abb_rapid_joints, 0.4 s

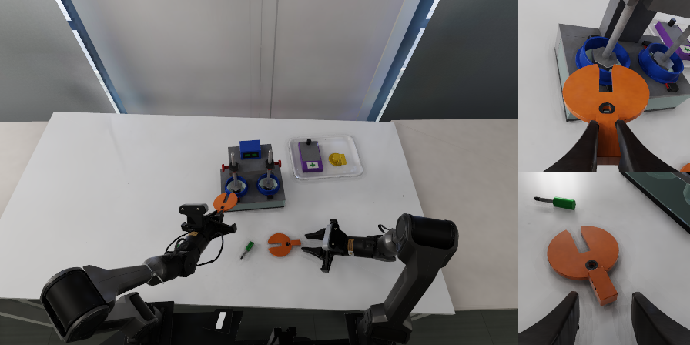R joints -6 111 -24 -88 -60 8, 242 -142 35, 22 83 -50, 97 -26 0, 39. L joints -45 78 -19 -42 -29 -2, 285 134 124, 82 -28 -50, -14 -94 31, 16. Camera -107 9 960, 55 1 -84, 4 -100 1
T_ROB_R: MoveAbsJ [-6.0,111.3,-23.6,-88.2,-60.2,8.4], vmax, fine, tool0;
T_ROB_R: g_MoveTo 38.7;
T_ROB_L: MoveAbsJ [-44.6,78.1,-18.9,-42.2,-29.1,-1.8], vmax, fine, tool0;
T_ROB_L: g_MoveTo 15.7;

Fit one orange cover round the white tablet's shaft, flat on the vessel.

T_ROB_R: g_MoveTo 38.5;
T_ROB_L: MoveAbsJ [-49.0,89.0,-13.8,-35.9,-52.2,1.7], vmax, fine, tool0;
T_ROB_L: g_MoveTo 0.0;
